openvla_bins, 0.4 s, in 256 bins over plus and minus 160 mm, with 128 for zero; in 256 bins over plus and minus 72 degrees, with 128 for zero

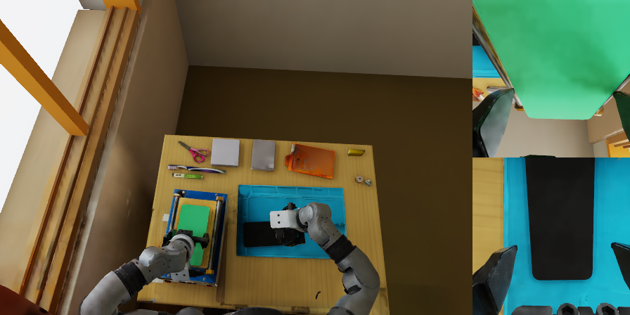R 140 212 1029, -37 40 84, -4 -91 42, 81. L -124 208 943, 7 -10 99, -99 -10 6, 80. Camera 1086, 0 -42 -91

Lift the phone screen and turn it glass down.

126 131 132 131 128 128 255 129 130 133 128 127 126 235
